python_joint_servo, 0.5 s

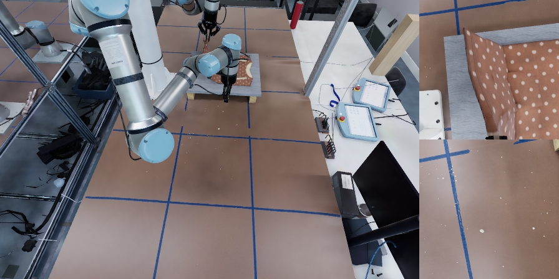R joints 51 -71 120 -106 123 -119, 450 -325 230, 0 1 -100, 19 98 0, 37. L joints -33 -138 -121 -49 -118 -150, 324 94 299, -12 0 -99, 99 -10 -12, 12. Camera 418 -1121 1002, -4 57 -82, 100 7 0
right.servo_j([0.882, -1.239, 2.095, -1.858, 2.146, -2.084])
right.gripper.move(0.037)
left.servo_j([-0.572, -2.410, -2.109, -0.861, -2.067, -2.617])
left.gripper.move(0.012)

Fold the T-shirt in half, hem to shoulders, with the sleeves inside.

left.servo_j([-0.656, -2.470, -2.027, -0.822, -2.142, -2.531])
left.gripper.move(0.000)
